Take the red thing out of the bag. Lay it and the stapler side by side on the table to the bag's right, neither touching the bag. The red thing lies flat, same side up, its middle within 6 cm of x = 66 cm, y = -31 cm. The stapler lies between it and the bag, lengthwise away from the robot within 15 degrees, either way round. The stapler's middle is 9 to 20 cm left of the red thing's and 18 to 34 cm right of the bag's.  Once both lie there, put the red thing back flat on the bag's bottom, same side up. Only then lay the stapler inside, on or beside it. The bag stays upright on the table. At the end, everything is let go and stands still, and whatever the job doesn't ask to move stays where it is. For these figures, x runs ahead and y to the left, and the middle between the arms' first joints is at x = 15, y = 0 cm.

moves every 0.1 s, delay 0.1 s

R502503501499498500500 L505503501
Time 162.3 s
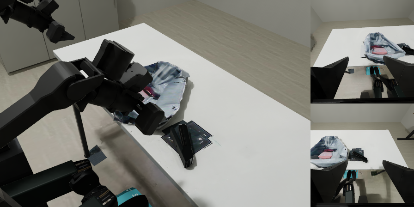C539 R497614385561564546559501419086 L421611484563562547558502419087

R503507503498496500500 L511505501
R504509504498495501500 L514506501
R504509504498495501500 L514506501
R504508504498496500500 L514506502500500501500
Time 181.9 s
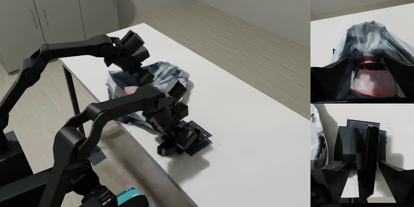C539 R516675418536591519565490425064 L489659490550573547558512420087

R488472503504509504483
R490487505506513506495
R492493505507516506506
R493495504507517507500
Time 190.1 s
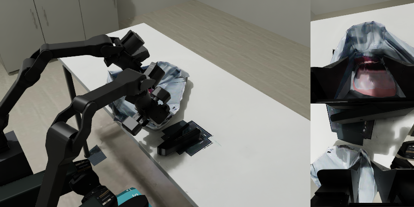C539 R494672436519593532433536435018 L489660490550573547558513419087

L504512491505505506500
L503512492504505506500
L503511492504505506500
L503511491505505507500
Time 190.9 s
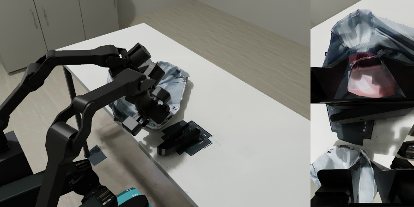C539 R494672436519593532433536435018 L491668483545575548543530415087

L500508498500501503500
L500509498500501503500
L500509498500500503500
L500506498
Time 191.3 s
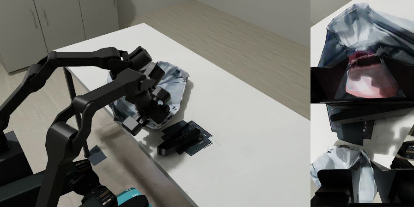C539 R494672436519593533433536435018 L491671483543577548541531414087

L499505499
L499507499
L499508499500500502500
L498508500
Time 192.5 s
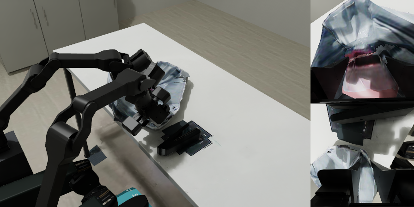C539 R494672436519593533433536435017 L490673482541578548542531415086

L497511501499499503500
L497511501499499503500
L497512501500500504500
L497512501500500504500
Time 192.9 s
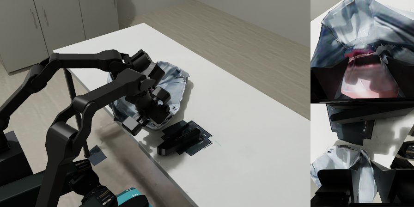C539 R494672436519593533433536435017 L490674482540578548543530415086

L497511501499500503500
L498510501
L498510500
L497510501
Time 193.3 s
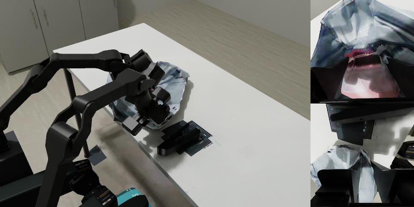C539 R494673436519593533433536435017 L490674483540578548542530415086

L497511501
L497510501
L497511501
L497511501
L497510501500500503500
L497510501
L496507502
L494503503
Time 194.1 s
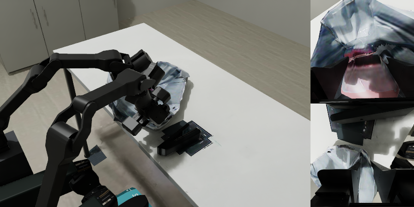C539 R494673436519593533433536435017 L490674483540578548543530415086

L494503503500499503500
L494506504499498503500
L494506504499498503500
L493506504499498503500
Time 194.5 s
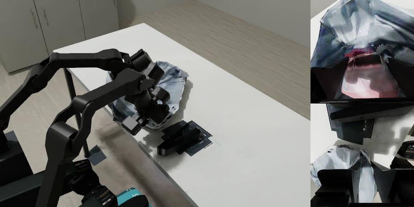C539 R493672437518593533434536434017 L489674483538580547543530415086

L493506504500498503500
L495507504
L496506504
L496506504
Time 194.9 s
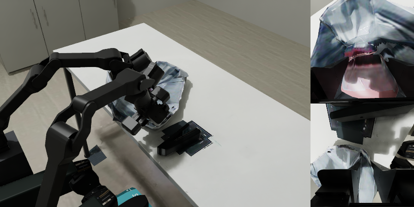C539 R493672437518593533434536434017 L488674483537580547543530415087

L497505504
L497506504
L497505504
L496506504
L497506504
L495502503499498501500
L493498503499497501500
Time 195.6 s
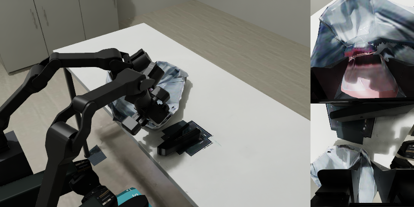C539 R493672437518593533434536434017 L488674483537580547543530415087

L491498503499497501500
L492496503499497500500
L493494503500497499500
L493492504500496499500
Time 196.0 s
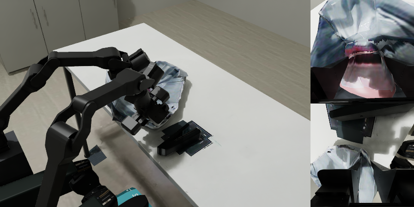C539 R493672437517593533434536434017 L485674482534582546546528416087

L493490503500496499500
L493489503499496499500
L493489504499497499500
L493490505499496499500
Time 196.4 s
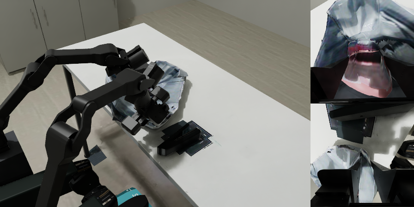C539 R493672437518593533434536434017 L483670482533582546549526417087

L496495504500497499500
L497498504
L498500503
L499501503
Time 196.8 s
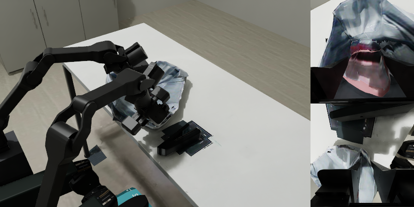C539 R493672437518593533434536434017 L482668483534582546552525418087

L498501503
L499500503
L499500502
L499500502
L499500502
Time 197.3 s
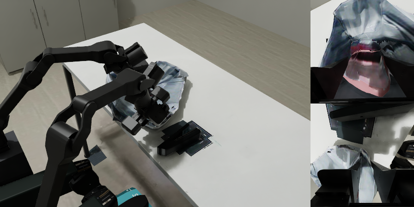C539 R493672437518593533434536434017 L482668483534582546552525418087

L499500502
L496497503
L494494504499498500500
L493492505499497499500
L493491505499497498500
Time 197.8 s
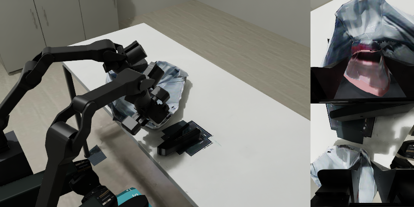C539 R493672437518593533434536434017 L481667483534582546553524419087

L492493506498498499500
L493492506
L492491507498499499500
L491490508
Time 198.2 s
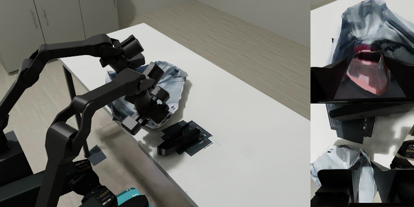C539 R493672437517593533434536434017 L479663484535582545555521419087

L490492508498499499500
L490491508
L490492510498499499500
L490494510497500500500
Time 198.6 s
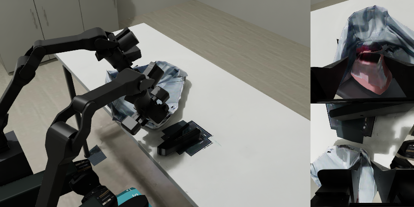C539 R493672437517593534434536434017 L476658487538582543556517419087

L489494511497500500500
L490495510498499500500
L489496511498499500500
L489496511
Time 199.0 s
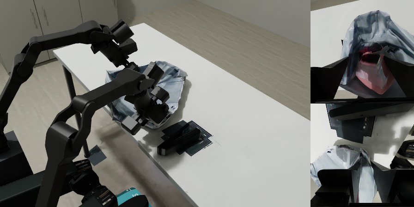C539 R493672437517593534434536434017 L473654490540582540557512419087

L489498511498500501500
L490499511497500500500
L491500512497499500500
L491501513497499500500
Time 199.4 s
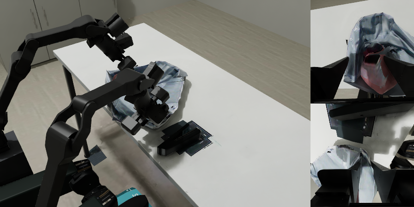C539 R493672437517593534434536434017 L470651495541583538557509419087

L492501512
L492503512497500500500
L493504513
L493504513498500500500
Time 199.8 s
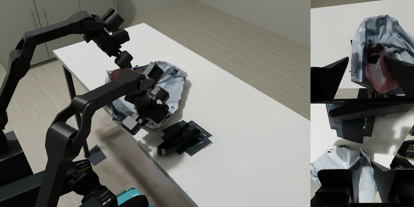C539 R493672437517593534434536434017 L467650500543583536558506419087

L493503512498500499500
L493505511
L494494503500499495500
L495483495502497491500
